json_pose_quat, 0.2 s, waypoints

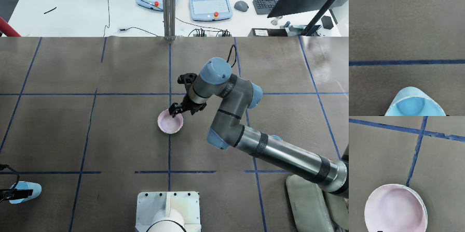R 442 -61 107, -6 27 -96, 24 -93 -28, 88. L 135 555 108, 0 0 -100, -2 -100 0, 76. Camera 184 -22 786, 35 -1 -94, -1 -100 0
{"right": {"position": [0.442, -0.061, 0.107], "rotation": [0.142, -0.982, -0.124, 0.014], "gripper": 0.088}, "left": {"position": [0.135, 0.555, 0.108], "rotation": [0.002, 1.000, -0.009, 0.002], "gripper": 0.076}}

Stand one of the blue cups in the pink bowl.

{"right": {"position": [0.443, -0.063, 0.109], "rotation": [0.141, -0.982, -0.122, 0.015]}, "left": {"position": [0.135, 0.556, 0.110], "rotation": [0.003, 1.000, -0.009, -0.001], "gripper": 0.036}}
